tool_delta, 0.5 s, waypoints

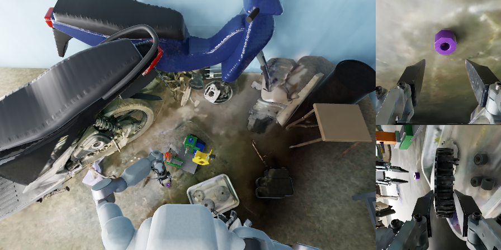R 173 1465 102, -64 48 60, 42 87 -25, 24. L -132 1504 276, 17 93 -33, 89 0 46, 46. Camera 1557, 1 90 44, 100 -1 0

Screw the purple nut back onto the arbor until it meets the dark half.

R501498500501500500480 L513500535504500508502
